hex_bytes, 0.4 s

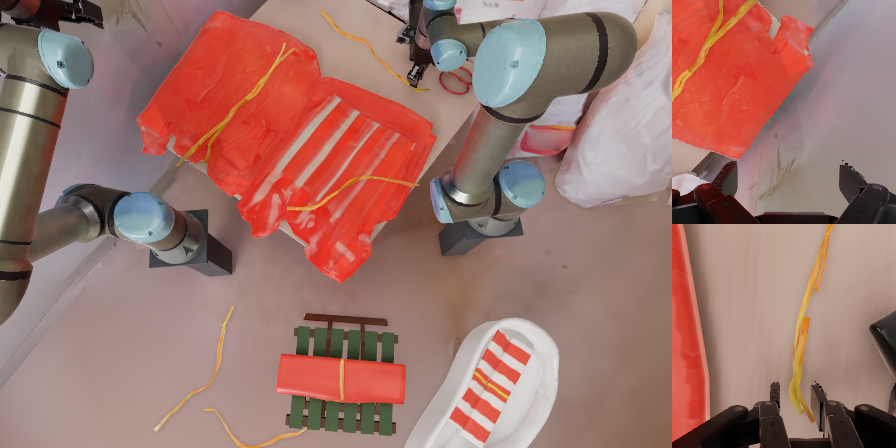R 244 1052 773, 0 100 0, 54 0 84, 30. L -552 685 644, -4 88 46, -99 1 -10, 87. Camera 1514, -1 96 28, 100 1 0

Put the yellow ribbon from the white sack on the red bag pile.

7F58038DC8177F67A6A78800800800800800800016
